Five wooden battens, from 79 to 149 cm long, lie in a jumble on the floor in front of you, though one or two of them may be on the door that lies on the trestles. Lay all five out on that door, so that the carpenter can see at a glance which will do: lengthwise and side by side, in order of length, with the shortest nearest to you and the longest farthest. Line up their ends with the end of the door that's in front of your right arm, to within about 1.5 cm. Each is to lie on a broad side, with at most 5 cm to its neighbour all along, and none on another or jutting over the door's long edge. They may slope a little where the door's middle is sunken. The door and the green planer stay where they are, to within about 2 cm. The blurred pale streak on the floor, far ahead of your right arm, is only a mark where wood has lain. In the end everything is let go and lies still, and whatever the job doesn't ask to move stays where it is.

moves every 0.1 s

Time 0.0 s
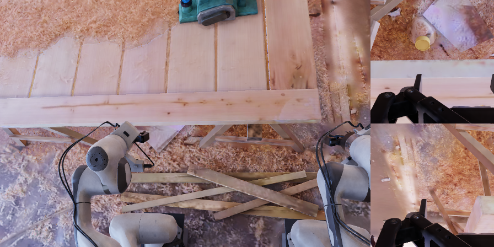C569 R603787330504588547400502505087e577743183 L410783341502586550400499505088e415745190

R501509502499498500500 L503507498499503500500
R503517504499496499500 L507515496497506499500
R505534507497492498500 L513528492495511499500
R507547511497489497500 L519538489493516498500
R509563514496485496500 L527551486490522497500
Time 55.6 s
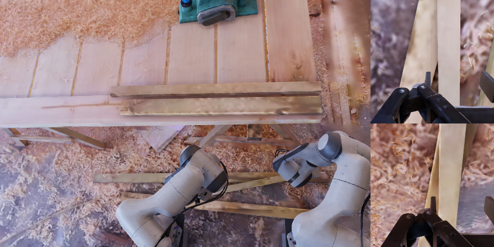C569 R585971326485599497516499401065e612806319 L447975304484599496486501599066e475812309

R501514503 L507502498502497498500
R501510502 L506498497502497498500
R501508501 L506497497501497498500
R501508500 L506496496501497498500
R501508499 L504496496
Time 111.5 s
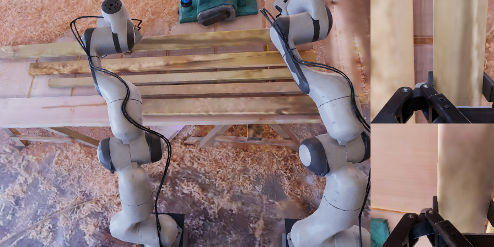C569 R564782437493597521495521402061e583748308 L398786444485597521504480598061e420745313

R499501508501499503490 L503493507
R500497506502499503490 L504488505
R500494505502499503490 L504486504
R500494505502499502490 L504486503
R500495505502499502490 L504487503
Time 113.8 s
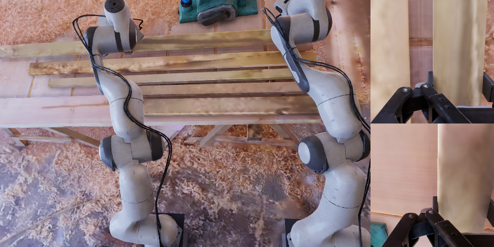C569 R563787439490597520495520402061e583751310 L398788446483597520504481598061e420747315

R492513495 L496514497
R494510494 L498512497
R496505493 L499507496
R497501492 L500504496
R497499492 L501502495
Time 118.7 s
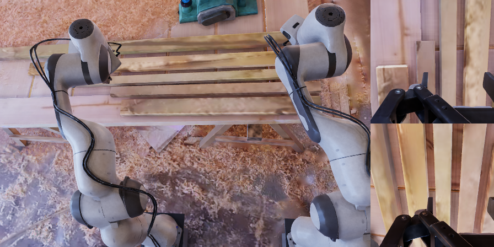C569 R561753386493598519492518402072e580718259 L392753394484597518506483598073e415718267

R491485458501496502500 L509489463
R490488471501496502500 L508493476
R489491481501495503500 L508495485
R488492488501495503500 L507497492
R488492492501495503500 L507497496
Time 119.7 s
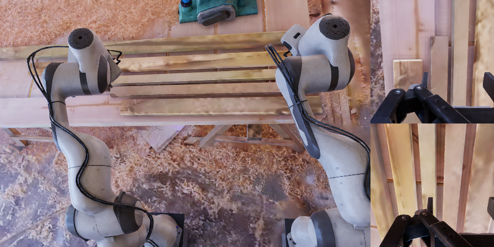C569 R559750377490598520495519402072e577717250 L394751386484597519504482598073e413717258

R498499499
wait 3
R500501502 L499500502
R500501502 L499499502
R499501502 L499499502
R499501502 L499499502
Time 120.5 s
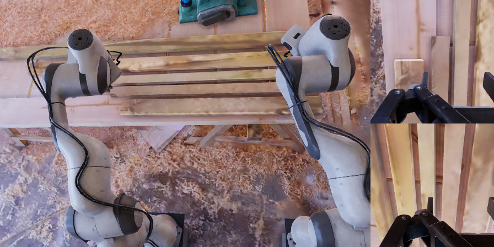C569 R558750377490598519496519402072e577717249 L394751386484597519504482598073e413717257

L499499502
L499499502
L499499502
L499499502
L499499502
R500498501 L499499502
R500498501 L499499502
L499499502
L499499502
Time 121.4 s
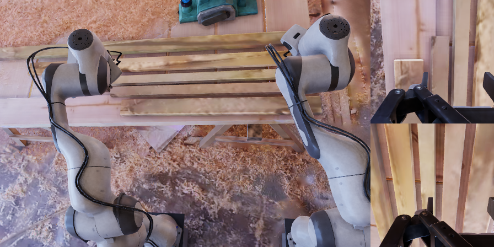C569 R558750377490598519496519402072e577717250 L394751386484597519504481598073e413717258

hold
hold
hold
hold
hold
hold
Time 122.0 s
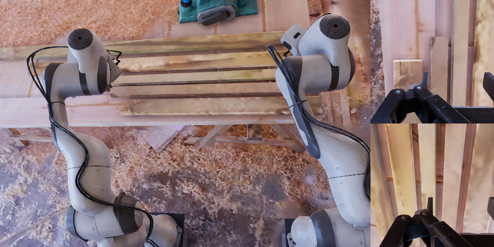C569 R558750377490598519496519402072e577717250 L393751386484597519504481598073e413717258

done
